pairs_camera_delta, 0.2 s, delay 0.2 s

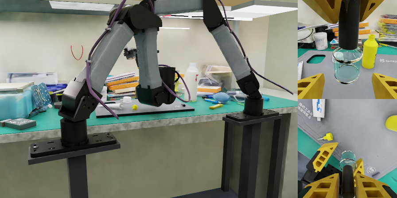R -14 -113 959, -5 98 21, 49 -15 86, 16. L -8 -37 968, -40 -15 90, 92 -8 39, 57. Camera 238, -1 -98 -19

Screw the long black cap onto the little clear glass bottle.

R: position x=-2 y=+28 z=+9 rotation rx=-1.2 ry=+1.0 rz=-3.1 grip=-14 | L: position x=+0 y=+0 z=+0 rotation rx=+0.0 ry=-0.1 rz=+0.1 grip=-1
